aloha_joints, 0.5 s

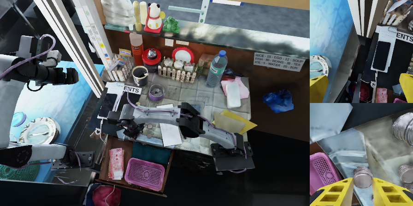R joints 77 148 134 -77 0 22, 115 77 29, -1 -2 -100, 82 -58 0, 24. L joints -15 77 99 -84 -8 -15, 272 351 328, 49 2 -87, 3 -100 0, 94. Camera -164 -21 870, 48 -1 -88, -6 -100 -2
[-0.261, 1.340, 1.728, -1.465, -0.144, -0.254, 1.00, 1.337, 2.583, 2.335, -1.343, -0.001, 0.377, 0.26]

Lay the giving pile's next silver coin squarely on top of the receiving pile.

[-0.261, 1.340, 1.728, -1.465, -0.144, -0.254, 1.00, 1.338, 2.563, 2.376, -1.391, 0.002, 0.378, 0.42]
